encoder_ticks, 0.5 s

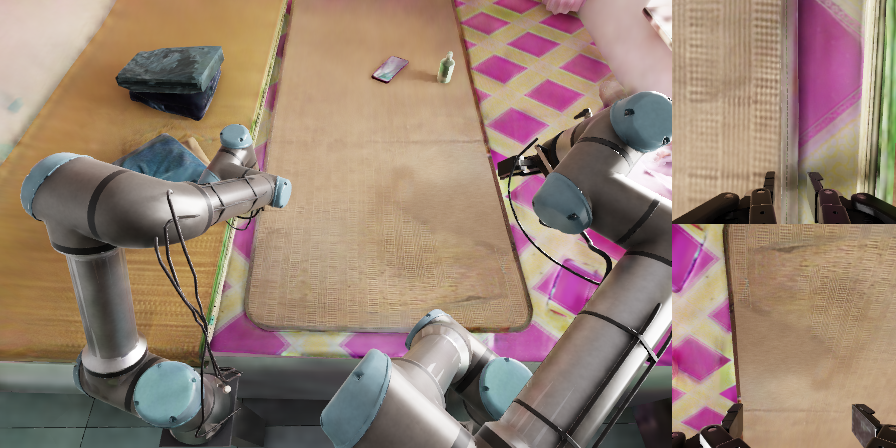R joints 46 -126 111 -94 -70 -42, 374 -380 430, 46 4 -88, -4 100 2, 88. L joints 70 -62 106 -134 -90 -19, 590 255 25, 1 0 -100, 2 100 0, 30. Camera -141 -6 1053, 54 1 -84, -1 -100 -1
2571,612,3310,980,1254,1566,88,2844,1341,3257,520,1022,1835,30

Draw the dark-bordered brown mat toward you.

2571,612,3310,980,1254,1566,88,2844,1347,3261,511,1022,1834,30
